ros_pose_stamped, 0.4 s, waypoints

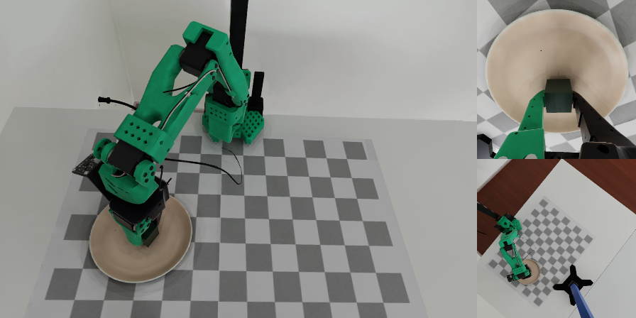R 206 -112 19, 0 1 -100, -86 51 0, 24. Camera 415 -10 469, -61 4 -79, -3 100 7
pose: {position: {x: 0.2062, y: -0.1121, z: 0.0193}, orientation: {x: -0.494, y: 0.869, z: 0.002, w: 0.004}}
gripper: {position: 0.0239}

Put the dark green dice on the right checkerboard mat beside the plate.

pose: {position: {x: 0.2044, y: -0.1154, z: 0.0300}, orientation: {x: -0.494, y: 0.869, z: 0.012, w: -0.003}}
gripper: {position: 0.0000}
